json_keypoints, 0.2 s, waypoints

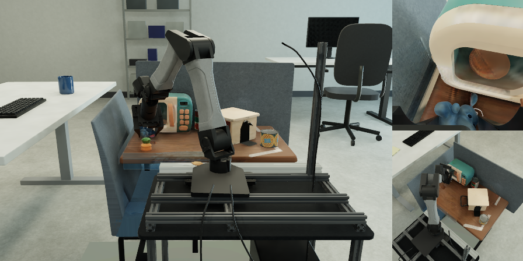R 383 253 12, 73 19 -66, 25 -97 0, 60. Camera -918 75 402, 96 -1 -28, -1 -100 0
{"arm": {"points": [296.3, 230.5, 91.7, 373.3, 292.2, 12.5, 393.5, 214.6, 12.3]}}

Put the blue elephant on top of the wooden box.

{"arm": {"points": [297.2, 228.9, 93.9, 380.3, 264.9, 14.0, 387.4, 238.9, 14.2]}}
